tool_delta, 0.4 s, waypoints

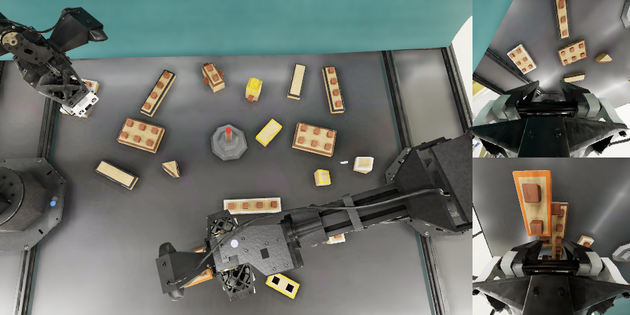R 0 658 -2, 4 100 -2, -30 3 95, 45. L -314 558 292, 0 100 2, 78 1 -63, 50. Camera 704, 1 96 29, 100 -1 0

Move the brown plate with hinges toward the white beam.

R506509513500502501455 L500501500500500500501
